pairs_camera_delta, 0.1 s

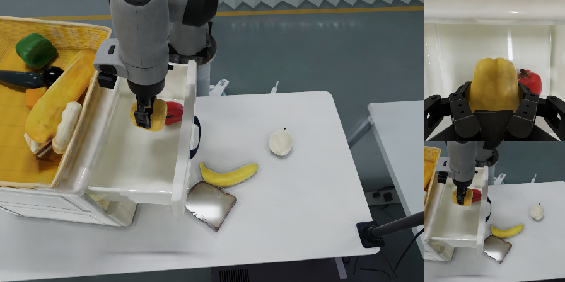R -151 -70 662, -15 46 88, 10 -88 47, 60. Camera 865, 1 -47 -88

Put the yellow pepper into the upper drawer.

position x=+3 y=+46 z=+63 rotation rx=+0.4 ry=+0.5 rz=+0.2 grip=-40
